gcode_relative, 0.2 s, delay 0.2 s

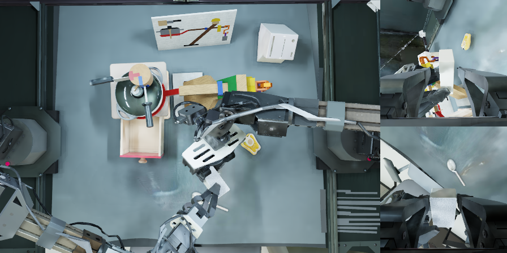R -79 -48 183, -60 13 -79, 42 -79 -45, 37. L -118 -57 199, 58 -67 -46, -39 27 -88, 41. Camera 0 2 848, 5 -1 -100, -1 -100 1

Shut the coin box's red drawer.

T1 G91 G1 X4.2 Y0.0 Z1.8 A-0.3 B-0.3 C-0.5 S0.0
T2 G91 G1 X-13.9 Y18.2 Z1.3 A1.9 B-0.6 C-0.4 S41.8
